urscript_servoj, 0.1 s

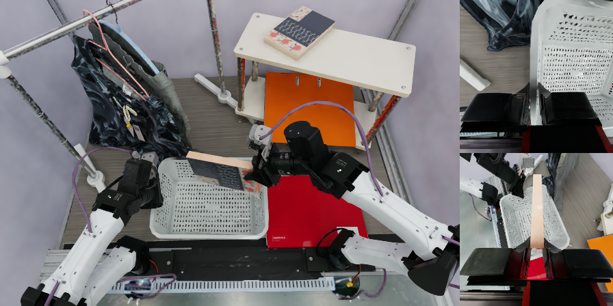R joints 45 62 62 -31 -24 -8, 179 -34 258, 27 84 -47, 94 -34 -8, 22. L joints -18 44 34 -46 -5 -18, 181 249 94, 55 -10 -83, -1 -99 11, 16. Camera -175 4 961, 51 2 -86, -2 -100 -3
servoj([0.7894, 1.0758, 1.0780, -0.5460, -0.4255, -0.1478]) # right
rq_move(190) # right
servoj([-0.3085, 0.7671, 0.5938, -0.8074, -0.0838, -0.3122]) # left
rq_move(209) # left

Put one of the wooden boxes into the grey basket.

servoj([0.8019, 1.1299, 1.0389, -0.3311, -0.5031, -0.2418]) # right
rq_move(255) # right
rq_move(255) # left
